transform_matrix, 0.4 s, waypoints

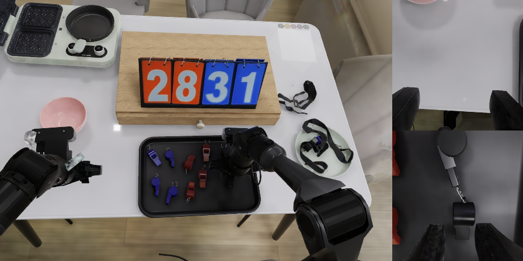R 288 -208 45, 3 -1 -100, -4 -100 1, 25. L 252 195 197, 39 0 -92, -2 -100 -1, 59. Camera -9 -8 869, 47 -11 -88, -6 -99 10
right matrix: 0.999 -0.043 0.027 0.288 -0.043 -0.999 -0.009 -0.208 0.027 0.007 -1.000 0.045; gripper: 0.025
left matrix: 0.920 -0.018 0.391 0.252 -0.020 -1.000 0.001 0.195 0.391 -0.009 -0.920 0.197; gripper: 0.059

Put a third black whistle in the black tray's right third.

right matrix: 0.998 -0.057 -0.022 0.277 -0.057 -0.998 -0.010 -0.217 -0.022 0.012 -1.000 0.075
left matrix: 0.922 -0.013 0.388 0.252 -0.017 -1.000 0.007 0.194 0.388 -0.013 -0.922 0.197; gripper: 0.060
